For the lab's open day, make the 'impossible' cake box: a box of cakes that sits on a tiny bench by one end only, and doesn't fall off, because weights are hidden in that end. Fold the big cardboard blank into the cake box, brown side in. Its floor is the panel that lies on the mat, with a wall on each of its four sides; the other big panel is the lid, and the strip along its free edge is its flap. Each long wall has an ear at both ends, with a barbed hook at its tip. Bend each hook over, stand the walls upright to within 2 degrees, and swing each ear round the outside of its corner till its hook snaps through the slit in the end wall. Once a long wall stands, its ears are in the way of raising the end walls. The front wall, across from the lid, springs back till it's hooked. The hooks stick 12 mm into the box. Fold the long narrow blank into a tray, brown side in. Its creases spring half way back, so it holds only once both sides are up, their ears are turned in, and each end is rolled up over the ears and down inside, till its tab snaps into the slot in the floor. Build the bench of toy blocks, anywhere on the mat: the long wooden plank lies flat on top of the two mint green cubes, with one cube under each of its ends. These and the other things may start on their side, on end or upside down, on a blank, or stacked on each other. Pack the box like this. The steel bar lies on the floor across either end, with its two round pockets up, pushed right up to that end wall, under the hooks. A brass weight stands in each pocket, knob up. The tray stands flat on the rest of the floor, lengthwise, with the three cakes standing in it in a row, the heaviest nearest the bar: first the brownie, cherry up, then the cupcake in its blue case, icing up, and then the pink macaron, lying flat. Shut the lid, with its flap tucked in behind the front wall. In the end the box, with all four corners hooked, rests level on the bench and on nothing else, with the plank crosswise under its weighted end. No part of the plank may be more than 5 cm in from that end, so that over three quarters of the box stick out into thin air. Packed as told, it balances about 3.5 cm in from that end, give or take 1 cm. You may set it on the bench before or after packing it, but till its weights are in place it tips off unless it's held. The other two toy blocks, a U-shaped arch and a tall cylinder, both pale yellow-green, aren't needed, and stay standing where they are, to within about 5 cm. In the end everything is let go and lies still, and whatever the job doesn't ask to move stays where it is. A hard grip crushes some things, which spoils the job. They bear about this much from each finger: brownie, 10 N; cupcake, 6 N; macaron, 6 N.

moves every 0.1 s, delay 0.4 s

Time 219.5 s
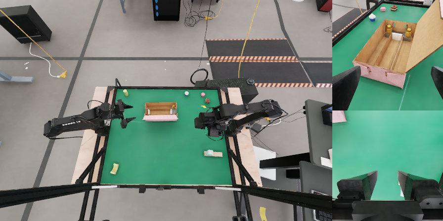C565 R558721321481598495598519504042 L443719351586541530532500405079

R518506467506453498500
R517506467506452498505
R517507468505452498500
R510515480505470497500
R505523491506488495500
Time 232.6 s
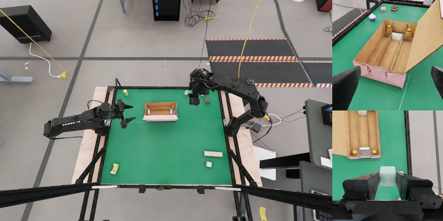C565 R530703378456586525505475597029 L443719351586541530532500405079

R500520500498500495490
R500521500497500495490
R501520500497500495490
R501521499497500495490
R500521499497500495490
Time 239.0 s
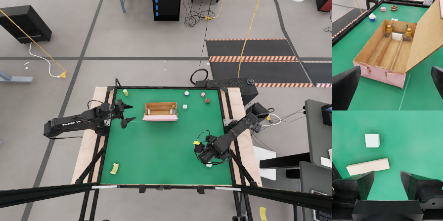C565 R562739287500600499403500526051 L443719351586541530532500405079

R501522494
R500523498
R500514500500500500466
R500504500500500500466
R500500500500500500477
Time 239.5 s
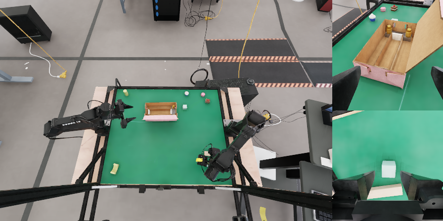C565 R567751271501600499403501523051 L443719351586541530532500405079

R500500500500500500490
R500500499499500501490
R500500500500500500490
hold
hold
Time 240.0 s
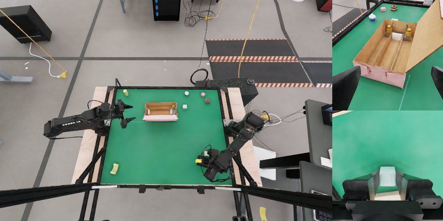C565 R567755271501600499403501524029 L443719351586541530532500405079

hold
hold
hold
hold
R500488500
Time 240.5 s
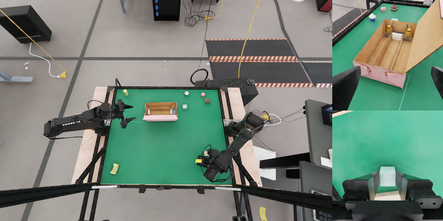C565 R567755271501600499403501523029 L443719351586541530532500405079

R500477500
R492477518500508500490
R485484537500516500490
R478494552500524500490
R476500559500527500490
R474503562500528500490
R474502561500528501490
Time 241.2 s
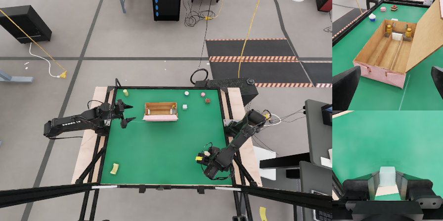C565 R564747278501600499406501534029 L443719351586541530532500405079

R474502561500528500490
R474502562500528500490
R473501562500528500490
R474501562500528500490
R473501562500528501490
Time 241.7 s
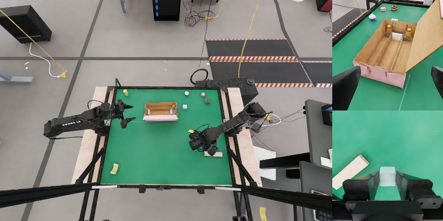C565 R553747305500600499429501571029 L443719351586541530532500405079

R474502562500528500490
R476501556500525500490
R478500550500523500490
R486506532500515500490
R492510518500508500490
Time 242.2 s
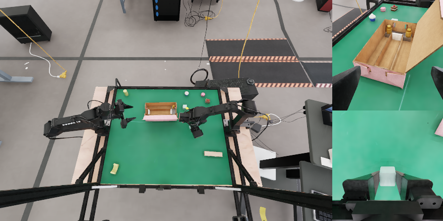C565 R538748340499600499476501597029 L443719351586541530532500405079

R498516505
R499517502
R499511500
R500503500
R500501500500500500514
